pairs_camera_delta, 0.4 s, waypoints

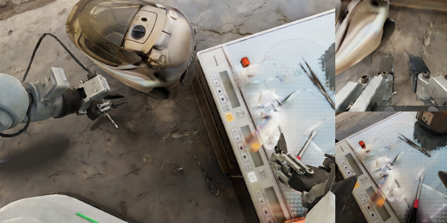R 255 54 466, 25 -55 80, 96 26 -13, 101. L -119 -31 681, 58 -6 81, 43 87 -24, 15. Camera 864, -7 -24 -97

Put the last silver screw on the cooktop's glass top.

R: position x=+0 y=+0 z=+0 rotation rx=-0.1 ry=+0.0 rz=+0.1 grip=+1 | L: position x=-137 y=-4 z=+90 rotation rx=-6.5 ry=-12.1 rz=-2.4 grip=+5
